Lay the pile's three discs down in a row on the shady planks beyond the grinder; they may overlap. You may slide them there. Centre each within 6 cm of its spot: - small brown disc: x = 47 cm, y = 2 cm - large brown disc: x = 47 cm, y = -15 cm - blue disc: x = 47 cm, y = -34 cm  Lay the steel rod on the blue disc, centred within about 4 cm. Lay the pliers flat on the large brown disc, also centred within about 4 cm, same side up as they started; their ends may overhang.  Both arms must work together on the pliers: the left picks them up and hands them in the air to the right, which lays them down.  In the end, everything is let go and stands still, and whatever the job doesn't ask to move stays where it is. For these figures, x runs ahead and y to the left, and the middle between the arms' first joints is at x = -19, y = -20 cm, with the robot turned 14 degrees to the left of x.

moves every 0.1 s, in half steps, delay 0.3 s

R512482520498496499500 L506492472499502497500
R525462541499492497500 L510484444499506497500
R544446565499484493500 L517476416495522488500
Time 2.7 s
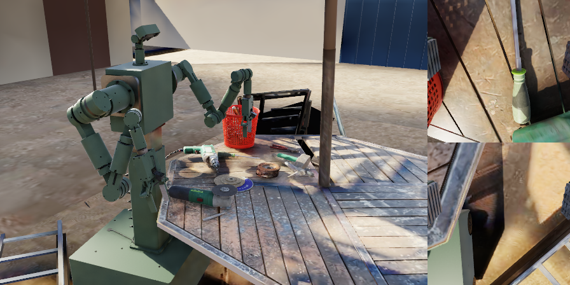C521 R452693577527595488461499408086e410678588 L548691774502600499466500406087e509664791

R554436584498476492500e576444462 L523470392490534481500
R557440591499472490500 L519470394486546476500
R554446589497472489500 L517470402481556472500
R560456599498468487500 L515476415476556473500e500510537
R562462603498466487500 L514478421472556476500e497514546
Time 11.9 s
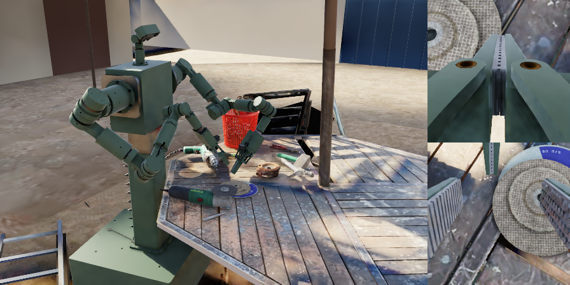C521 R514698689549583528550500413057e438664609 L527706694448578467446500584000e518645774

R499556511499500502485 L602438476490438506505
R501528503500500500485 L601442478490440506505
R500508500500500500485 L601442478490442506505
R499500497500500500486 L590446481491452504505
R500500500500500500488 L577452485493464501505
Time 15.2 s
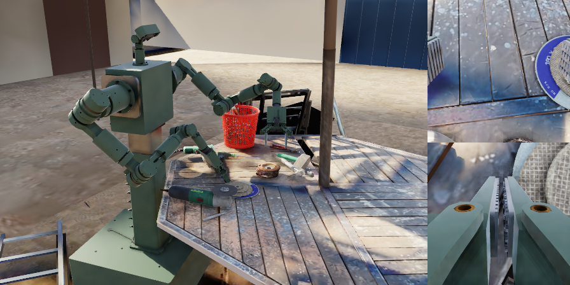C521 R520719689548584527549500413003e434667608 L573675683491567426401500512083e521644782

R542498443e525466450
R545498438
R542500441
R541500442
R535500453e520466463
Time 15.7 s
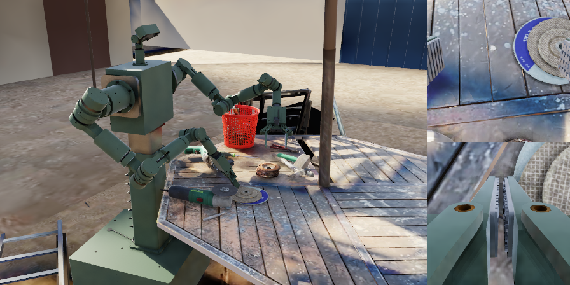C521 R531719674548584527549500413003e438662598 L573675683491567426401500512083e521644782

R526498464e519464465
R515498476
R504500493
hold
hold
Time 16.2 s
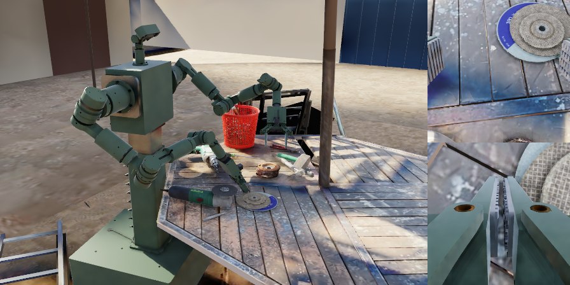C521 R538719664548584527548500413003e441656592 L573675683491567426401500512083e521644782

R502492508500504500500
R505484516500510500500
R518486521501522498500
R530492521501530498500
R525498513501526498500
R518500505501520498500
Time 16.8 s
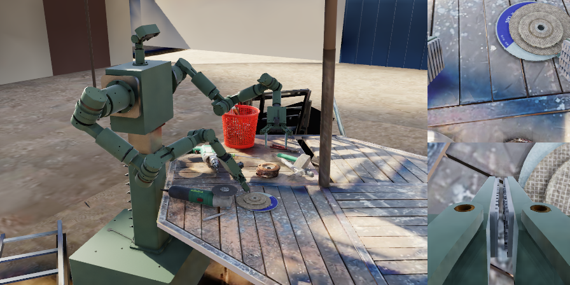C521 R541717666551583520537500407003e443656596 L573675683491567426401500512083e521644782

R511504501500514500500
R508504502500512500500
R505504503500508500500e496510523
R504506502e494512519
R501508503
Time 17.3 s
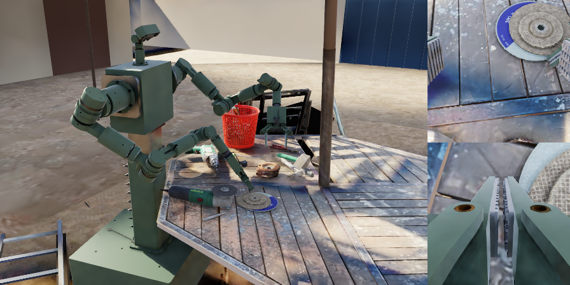C521 R545717667555583512522500402003e444656604 L573675683491567426401500512083e521644782

R501508503
R501508503
R500508500
R500506500
hold
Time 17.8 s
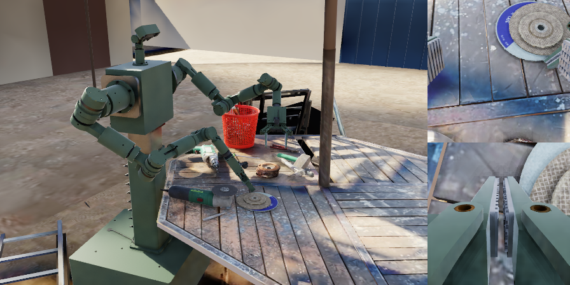C521 R546719667555583511521500402003e444657607 L573675683491567426401500512083e521644782

hold
hold
R501498494
R502496483
R505496471
R507498463
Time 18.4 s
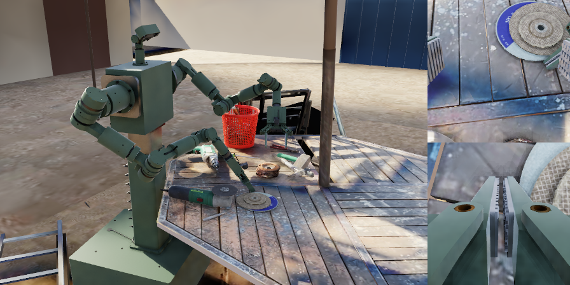C521 R546720667555583512521500402003e443658606 L573675683491567426401500512083e521644782

R508500448
R509500434
R509500430
R511498431e485508469
R510498444e487508477
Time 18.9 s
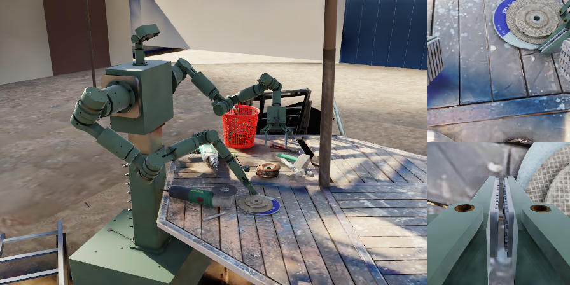C521 R548720653555583512521500402003e441658598 L573675683491567426401500512083e521644782

R505502457
R502500476
R501500494
hold
hold
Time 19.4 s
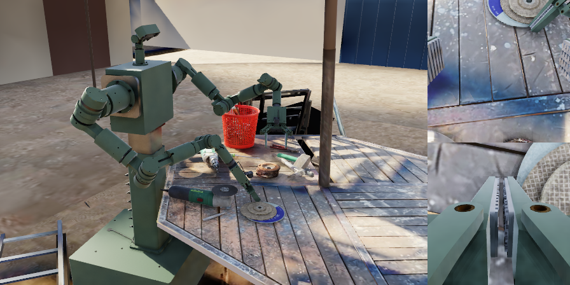C521 R550720642555583512521500402003e440658593 L573675683491567426401500512083e521644782

R505490507501508498500
R510482515501514498500
R526486514500524496500
R543488510500536496500
R544494503500538496500
R545496497499538493500
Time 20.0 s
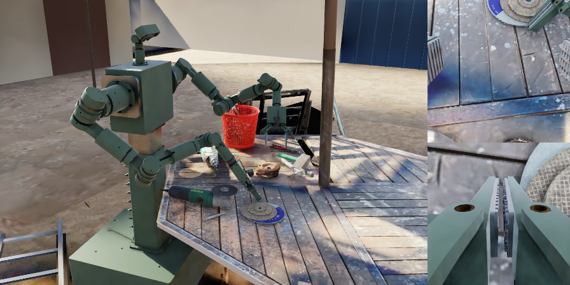C521 R553717644557582505509500400003e442657598 L573675683491567426401500512083e521644782

R531500494498530495500
R517502493499522497500
R510502494499516497500e502496542
R508502498499512497500e499500536
R504508502502510501500
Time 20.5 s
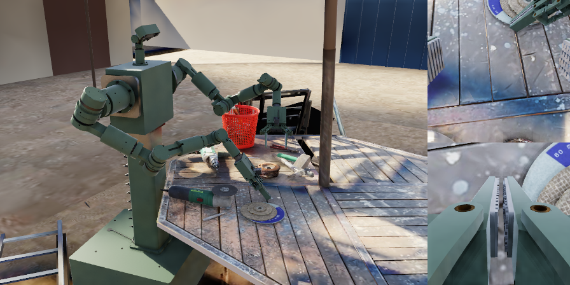C521 R562717642559579485476500403003e447653613 L573675683491567426401500512083e521644782

R503506499
R503506499
R502508501
R499510502
R499510502
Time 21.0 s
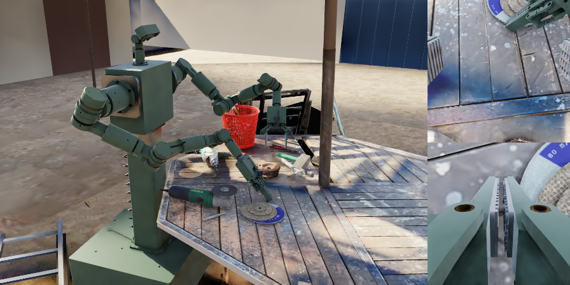C521 R564718641559579482471500404003e447653619 L573675683491567426401500512083e521644782

R500504500
hold
hold
hold
R500502500
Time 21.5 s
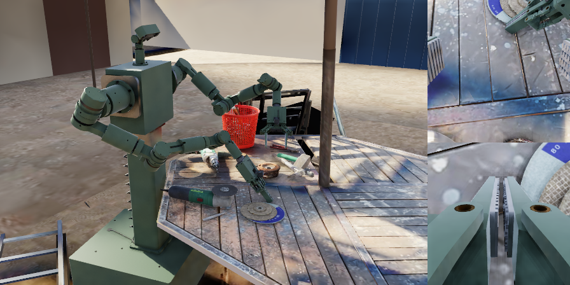C521 R564720641559579482471500404003e447653619 L573675683491567426401500512083e521644782

R500504500
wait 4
R497500494
R497496485500502500500
R490498472
R482498463
R473500449
R467502436
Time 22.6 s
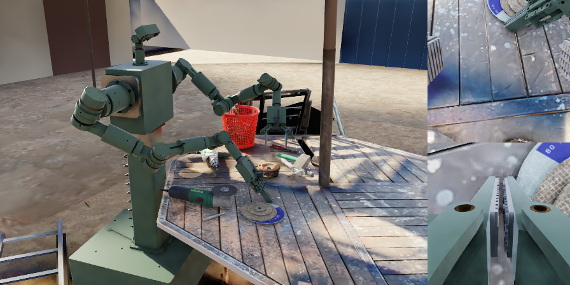C521 R563719638559579482470500404003e446655615 L573675683491567426401500512083e521644782

R465502431
R465502431
R464502432
R466502433e457528454
R472502443e463522464
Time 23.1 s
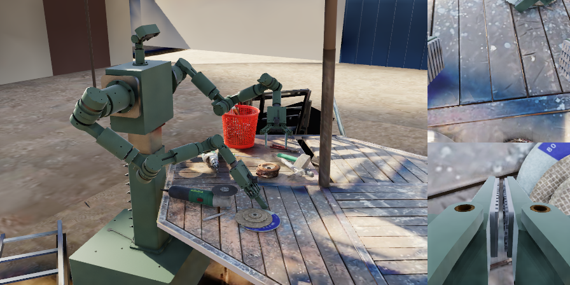C521 R554719622559579482470500404003e439661601 L573675683491567426401500512083e521644782

R477504455
R488502475
R495502493
hold
hold
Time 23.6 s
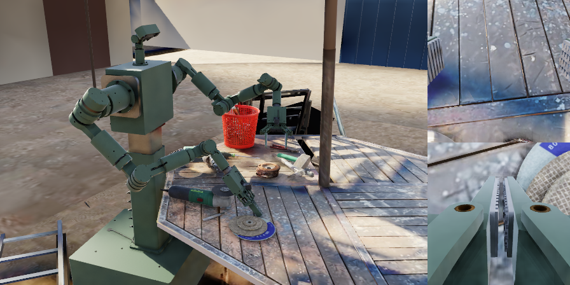C521 R548719610559579482470500405003e432666592 L573675683491567426401500512083e521644782

hold
R502498505
R503496511
R499480502
R494466490
R476456457499506497500 L490500476
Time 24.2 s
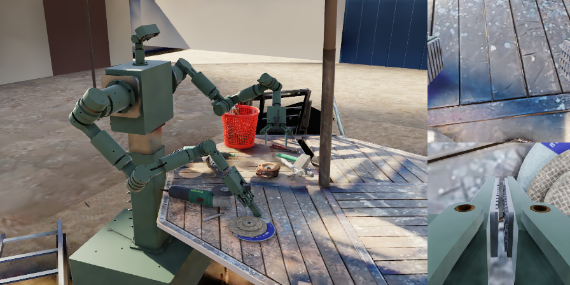C521 R548719611558579482470500405003e431666590 L573675683491567426401500512083e521644781

R458452431499512497500 L479502452
R447464414499518497500 L472502434497504501500
R444472406498520495500 L468502425
R441486404498520495500 L466500424497504501500
R437498402497522496500 L466502424
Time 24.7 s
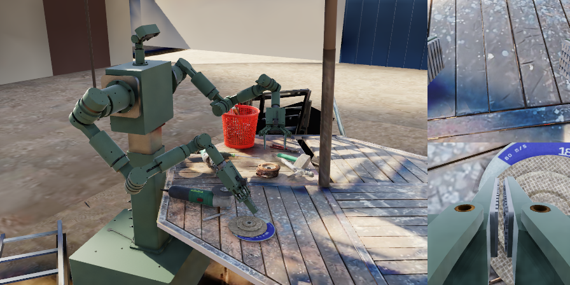C521 R539709597558578476462500407003e426666584 L570676674490566426401500513083e520644777

R445514413499516497500 L470502426497504501500
R455524428499512497500 L469502428
R470530454498506499500e458516493 L475500445498504499500
R486534481e471514502 L483500461
R493522492 L491500479
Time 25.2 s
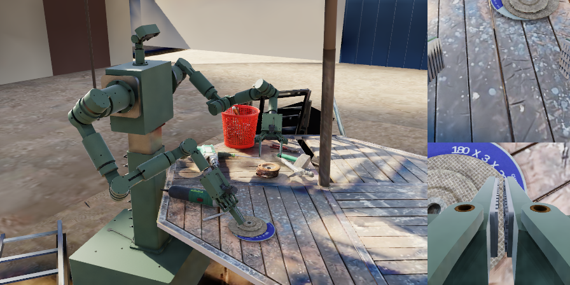C521 R524710572556575465447500415003e413670575 L561676653487565425401500517083e517640766

R497506496 L496498495
L500500500
hold
hold
hold
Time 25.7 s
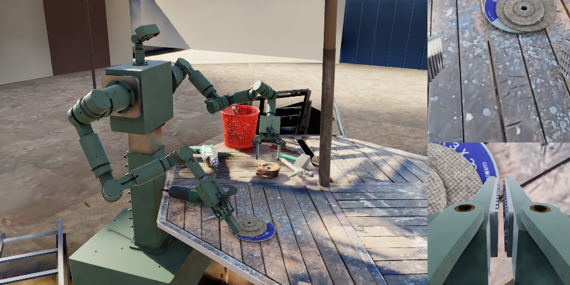C521 R523714570556575465447500415003e408672574 L559676649487564425402500518083e516638763

hold
R494512494
R488524489
R486522488
R490516490
R494512494
R496512498
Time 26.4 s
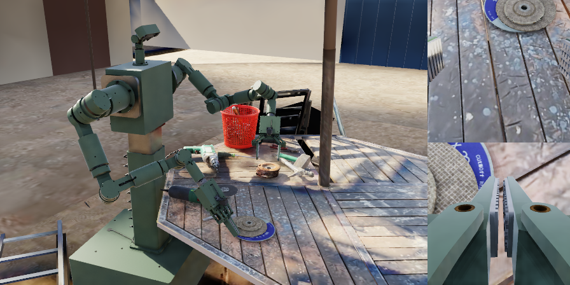C521 R521717568556575465447500415003e405673574 L559676649487564425402500518083e516638763

R498510499
R500508500
R500506500
hold
hold
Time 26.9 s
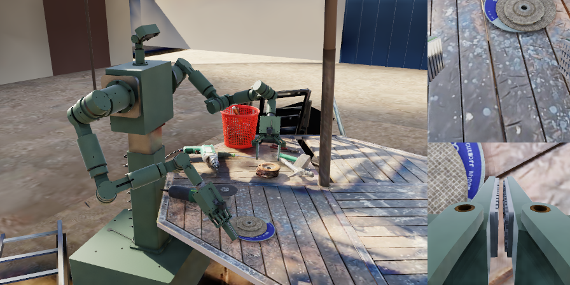C521 R520720568556575465447500415003e403673573 L559676649487564425402500518083e516638763

hold
R500492500
R500482500
R500486500
hold
R505500507
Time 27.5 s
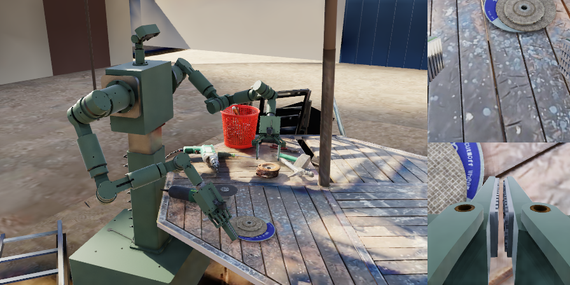C521 R520718568556575465447500415003e404673574 L559676649487564425402500518083e516638763

R510500515
R511500517
R511500517
R514500521
R516498525
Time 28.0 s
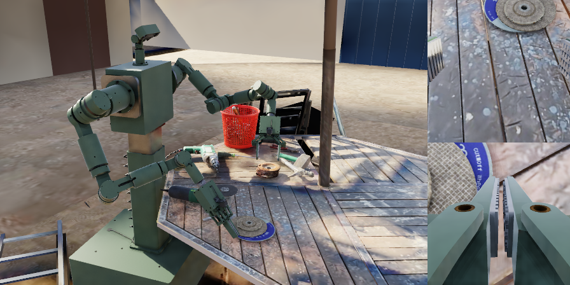C521 R522718570556575465447500415003e406673575 L559676649487564425402500518083e516638763

R524498536
R531500544
R526498539
R520498534
R511500517
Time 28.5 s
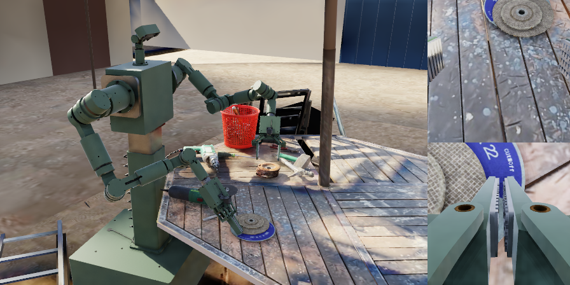C521 R527718578556575465447500415003e411673579 L559676649487564425402500518083e516638763

R504500505
hold
hold
hold
R510498515500504500500
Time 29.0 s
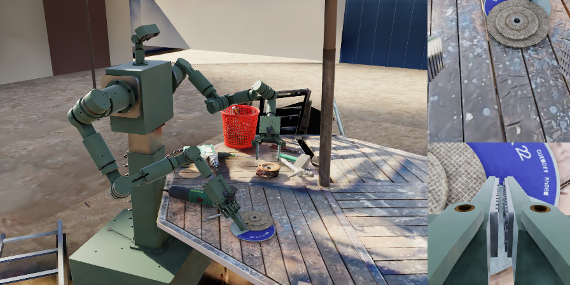C521 R530718582556575465447500415003e416673583 L559676649487564425402500518083e516638763

R520498529500506500500
R531498547500504500500
R537498557500504500500
R540498561
R539498558
R541498559
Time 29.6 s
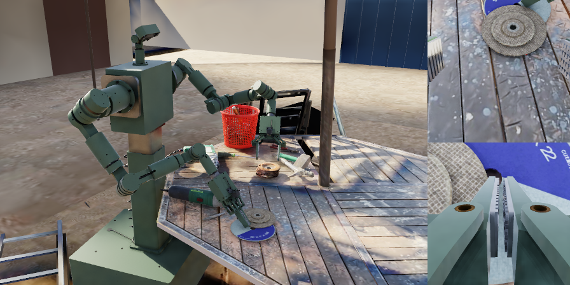C521 R536718591554575463444500417003e423671590 L559676649487564425402500518083e516638763

R541500559
R534500551
R527498542
R514498524
R503500506
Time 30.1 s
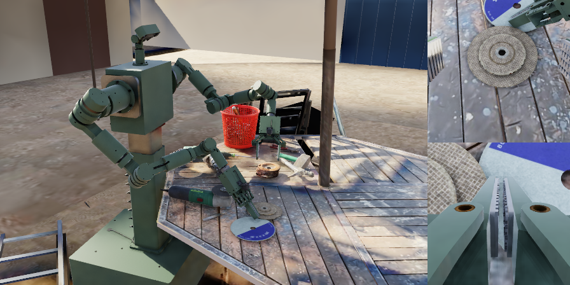C521 R546718607554575463444500417003e434667602 L559676649487564425402500518083e516638763

hold
hold
hold
R496480500500500500523
R489460499502500501523
R463436500504476505517
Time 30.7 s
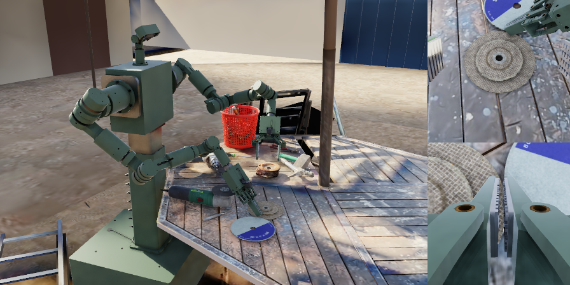C521 R548718608554575463444500417003e435666603 L559676649487564425402500518083e516638763

R436420499504452509500
R421430495505442512500
R415444497505436512500
R412456495502434513500
R410466494501434514500
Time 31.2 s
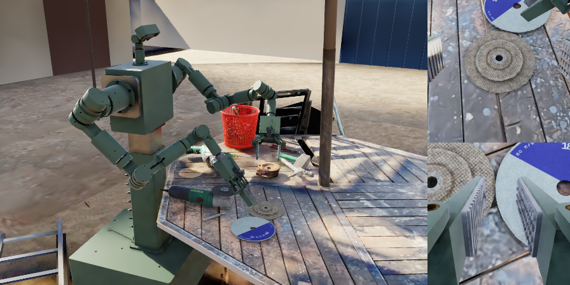C521 R535701609557580483472499404024e429666590 L559676649487564425402500518083e516638763

R405480494499434515500
R401492494495436513500
R413524493496446511500e435398357
R428554490495456509500e431302318
R452560476493480508500
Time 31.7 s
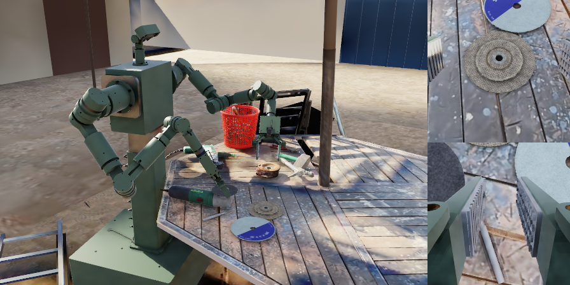C521 R509695610545588517536500407024e417659566 L559676649487564425402500518083e516638763

R479550472
R493526496
R496508498
hold
hold
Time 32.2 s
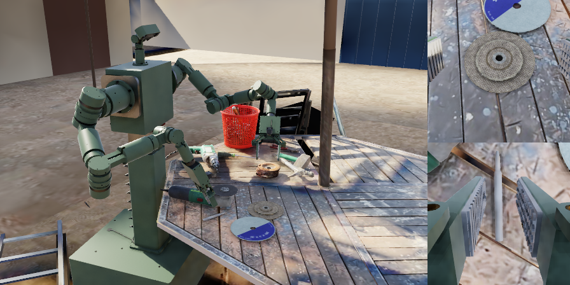C521 R499706608537590523553500415024e407638544 L559676649487564425402500518083e516638763

hold
R499524502
R496548503500496500500
R496550500e493484492
R497540494
R498530499
R497522501
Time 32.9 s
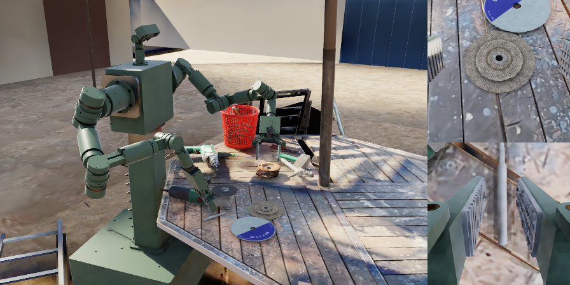C521 R499714609537590524554500416024e406637544 L559676649487564425402500518083e516638763

R500514500
R500512500
R500510500
R500510500
R500506500
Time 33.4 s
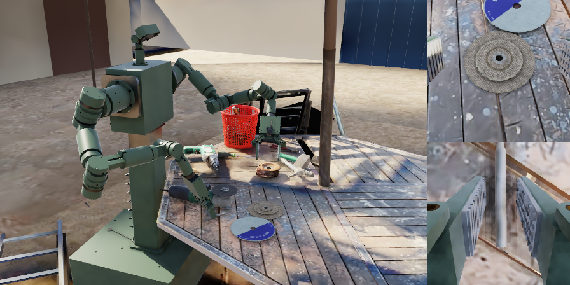C521 R498719609537590524554500416024e406638544 L559676649487564425402500518083e516638763

hold
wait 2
R500498500500500500495
R500498500500500500495
R500498500500500500495
R500498500500500500490
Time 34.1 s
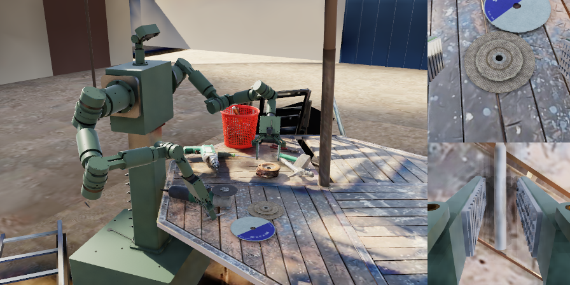C521 R498720609537590524554500416022e406638544 L559676649487564425402500518083e516638763

R500500500500500500495
R500500500500500500492
R504482497500500500495
R507466495500500500495
R533444482501514498495
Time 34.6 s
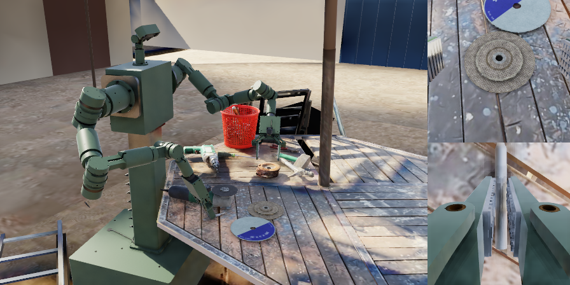C521 R498720609537590524554500416009e407637544 L559676649487564425402500518083e516638763

R557428467500530500495
R578434458498542499495e549514527
R592444452499552497505e560530540
R593468455503552499500
R599478449500550500500
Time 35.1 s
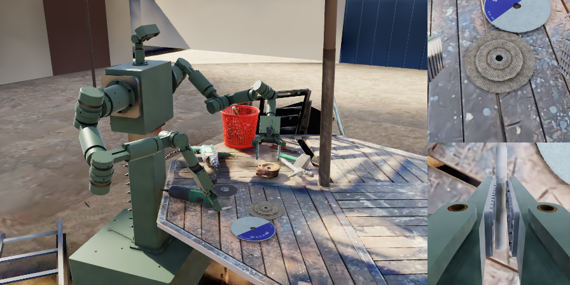C521 R510705601541590515535499406007e414634546 L559676649487564425402500518083e516638763

R587502454500540500500e561528556
R573524462500528500500e543546558
R541540484502514501500
R516538495
R504522497e497524514
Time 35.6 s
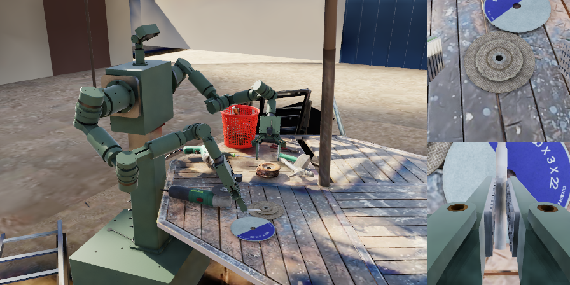C521 R533703588544590497494500400007e428639556 L559676649487564425402500518083e516638763

R500506500e499518511
hold
hold
hold
R501518498
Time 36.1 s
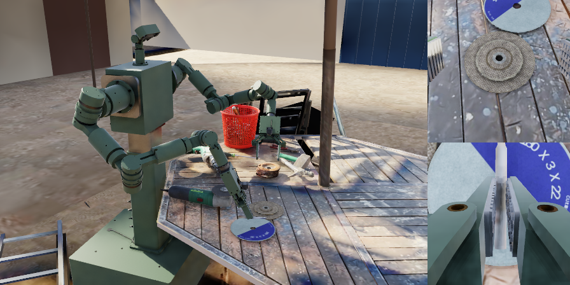C521 R535708588544590497493500400007e430645561 L559676649487564425402500518083e516638763

R503536499
R503536499
R500530500e494530519
R500522500e494532519
R498518504
R500512500
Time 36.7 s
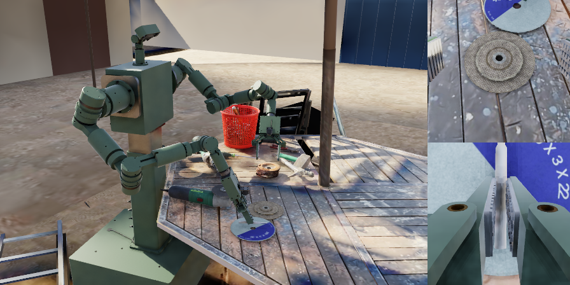C521 R536714587544590497493500400007e429647563 L559676649487564425402500518083e516638763

R500510500
R500508500
R500508500
R500504500
Re499510506
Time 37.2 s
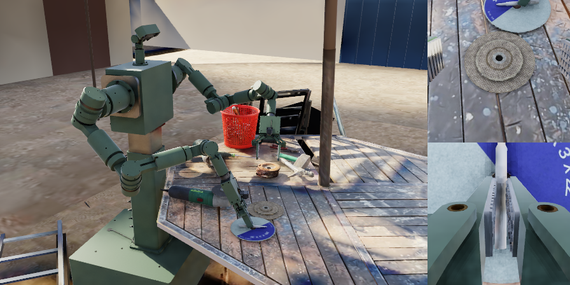C521 R536718587544590497493500400007e428651565 L559676649487564425402500518083e516638763

Re499508506
hold
hold
hold
R500502500500500500524 L503520486500490500493
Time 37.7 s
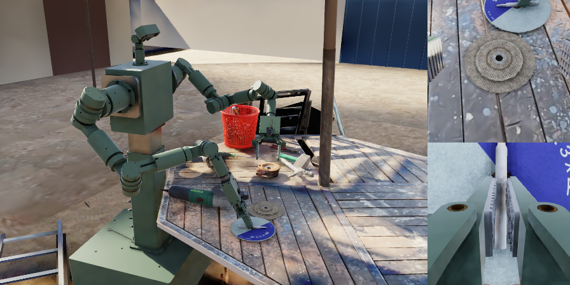C521 R536718587544590497493500400007e428652566 L559676649487564425402500518083e515639762

R500502500500500500524 L505542471502480501493
R497482501500500500519 L503566454502462501493
R496466503 L508580440503446499485
R483440514499498497500 L501588439504442502485
R468422526 L501586439504440502485
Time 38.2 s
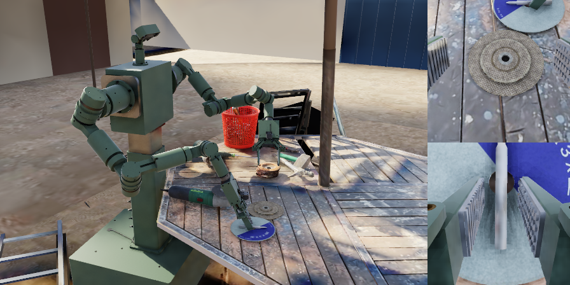C521 R536717587544590497493500400029e428652565 L561684643501565424400500499075e509644760

R453420536500494496500e486510497 L500580450502454501500
R442420543499492493500e481520501 L497574460502468501500e472492468
R435428551501492494500 L498560478502484501500e500490488
R434430550501494494500 L500540491
R443438542500494496500 L501522498
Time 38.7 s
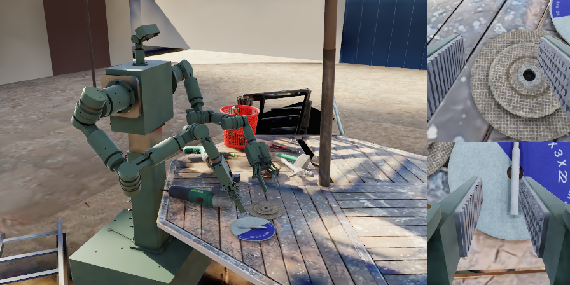C521 R523696596547588499497500400029e426651564 L563708628535567434412499452056e492655750

R452444538500494496500e507510515 L500504500
R467458527e512512520 Le517500511
R478470520 Le520498513
R491484509
R498496504
